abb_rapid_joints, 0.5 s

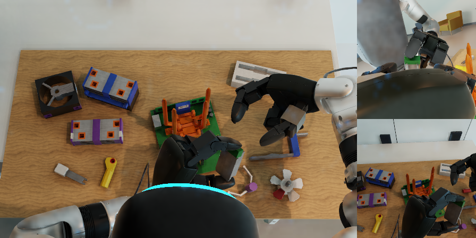R joints -49 -44 43 37 34 9 63, 278 -85 168, -72 69 0, 66 69 -29, 54, tips -32 51 137, -33 113 128, -56 40 57. L joints -22 28 -73 3 22 -8 69, 220 -61 152, 21 -96 -16, 56 -2 83, 63, tips 8 47 133, 8 121 137, 43 42 57. Camera 0 0 859, 38 4 -92, 9 -100 -1
T_ROB_R: MoveAbsJ [-49.1,-43.7,43.4,37.3,34.0,8.6,63.1], vmax, fine, tool0;
T_ROB_R: g_MoveTo 53.9;
T_ROB_R: Set_thumb [-31.7,50.5,136.9];
T_ROB_R: Set_index [-33.1,113.0,128.4];
T_ROB_R: Set_middle [-56.3,40.4,56.8];
T_ROB_L: MoveAbsJ [-22.3,28.2,-73.4,3.3,21.8,-8.3,69.4], vmax, fine, tool0;
T_ROB_L: g_MoveTo 63.2;
T_ROB_L: Set_thumb [8.2,46.7,133.5];
T_ROB_L: Set_index [8.2,120.7,136.8];
T_ROB_L: Set_middle [43.5,42.1,57.1];

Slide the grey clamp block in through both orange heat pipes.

T_ROB_R: MoveAbsJ [-45.5,-45.8,43.5,27.4,36.5,14.9,60.0], vmax, fine, tool0;
T_ROB_R: g_MoveTo 60.2;
T_ROB_R: Set_thumb [-31.7,51.1,136.9];
T_ROB_R: Set_index [-33.1,112.9,128.4];
T_ROB_L: g_MoveTo 18.4;
T_ROB_L: Set_index [8.2,120.9,136.8];
